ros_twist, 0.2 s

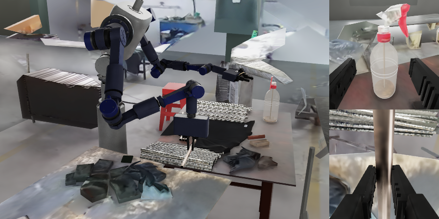R 478 -472 123, 0 0 -100, 99 -11 0, 13. L 755 303 237, 89 -44 -13, -45 -89 -1, 49. Base. Camera 614 -1971 850, -16 93 -34, 99 17 0

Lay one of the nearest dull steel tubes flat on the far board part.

right_twist: {linear: {x: 0.069, y: -0.268, z: -0.001}, angular: {x: 0.02, y: 0.00, z: -0.09}}
right_gripper: {position: 0.000}
left_twist: {linear: {x: 0.000, y: 0.000, z: 0.000}, angular: {x: 0.00, y: 0.00, z: 0.00}}
left_gripper: {position: 0.049}
cmd_vel: {linear: {x: 0.000, y: 0.000}, angular: {z: 0.00}}
